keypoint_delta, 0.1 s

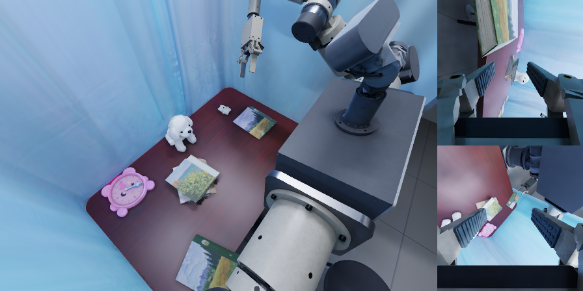R 105 419 599, -10 63 -77, 32 -71 -62, 68. L 101 752 28, -79 24 57, -30 -95 -1, 52. Camera 821, 0 83 56, 100 0 0

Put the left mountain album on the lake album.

R500500500498503502501497497 L498532454504454499478472497
